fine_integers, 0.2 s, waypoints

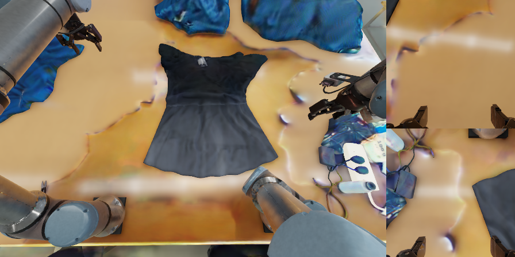R 339 -479 238, 0 0 -100, -1 100 0, 88. L 650 442 259, 0 0 -100, -17 99 0, 87. Camera 77 1 759, 39 -1 -92, -1 -100 0
33878,-47870,23812,-109,31414,-11,8760,65042,44204,25930,2664,-31266,19,8721

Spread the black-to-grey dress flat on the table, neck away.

done
